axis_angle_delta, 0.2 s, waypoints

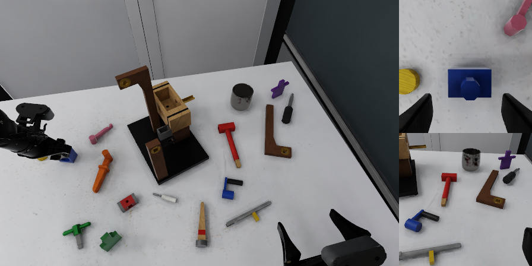R 176 -285 159, 94 5 -33, 6 -100 4, 104. L 489 284 71, 32 -8 -94, -27 -96 -1, 63. Camera 81 -54 646, 57 -9 -81, -16 -99 0

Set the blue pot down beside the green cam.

left position: 0.8 -0.5 -0.7; rotation: -0.41 -0.91 0.04 1.4; gripper: 6.2
